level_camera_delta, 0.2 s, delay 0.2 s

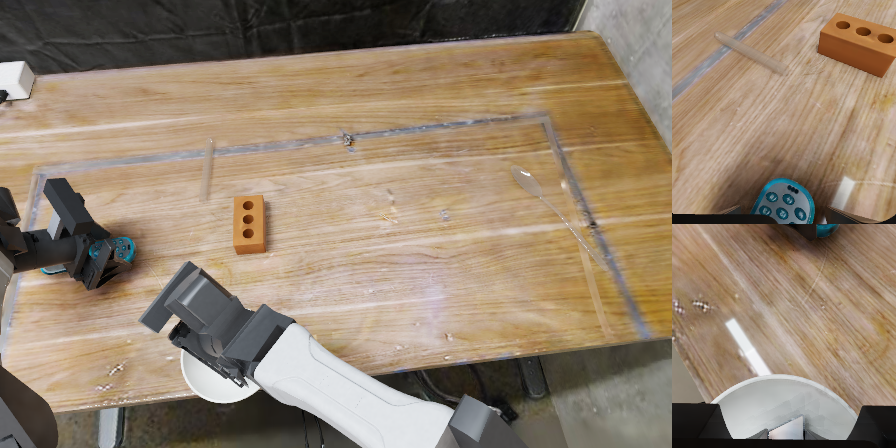R -165 711 185, -51 81 29, 50 1 87, 29. L -384 735 358, 56 64 53, 64 7 -77, 74. Camera 753, 0 87 49, 100 0 0

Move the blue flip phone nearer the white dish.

R499498501500500501490 L498502500499499501499
